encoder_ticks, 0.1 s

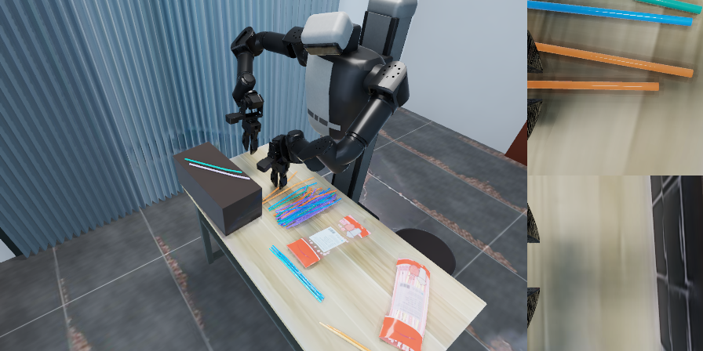R joints -67 -81 95 -133 -132 28 -60, 269 -266 127, 12 0 -99, 1 -100 0, 39. L joints -62 9 -113 -103 150 -30 71, 226 -79 13, 0 0 -100, 24 -97 0, 22. Camera 892 769 997, -43 -63 -65, -83 56 0
1288,1125,3127,540,544,2365,1363,39,1344,2155,758,881,3758,1704,2855,22

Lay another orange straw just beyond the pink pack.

1288,1125,3127,540,544,2365,1363,40,1345,2154,758,883,3758,1704,2854,0
